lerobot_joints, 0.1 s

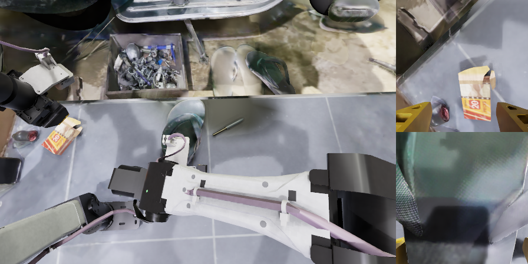R joints 78 104 63 -49 16 82, 106 44 185, 27 -6 -96, -7 -100 4, 93. L joints 21 80 63 -59 0 61, 267 353 292, 22 9 -97, -62 -75 -21, 55. Camera 55 5 719, 30 -3 -95, -4 -100 2
{"right_j1.pos": 78.1, "right_j2.pos": 104.4, "right_j3.pos": 63.2, "right_j4.pos": -49.2, "right_j5.pos": 16.4, "right_j6.pos": 82.3, "right_grip.pos": 99, "left_j1.pos": 20.5, "left_j2.pos": 80.4, "left_j3.pos": 62.8, "left_j4.pos": -58.7, "left_j5.pos": 0.0, "left_j6.pos": 60.9, "left_grip.pos": 59}

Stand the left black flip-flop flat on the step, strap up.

{"right_j1.pos": 78.9, "right_j2.pos": 102.9, "right_j3.pos": 65.6, "right_j4.pos": -52.1, "right_j5.pos": 16.5, "right_j6.pos": 83.6, "right_grip.pos": 100, "left_j1.pos": 13.4, "left_j2.pos": 77.4, "left_j3.pos": 59.7, "left_j4.pos": -59.6, "left_j5.pos": 2.0, "left_j6.pos": 55.8, "left_grip.pos": 58}
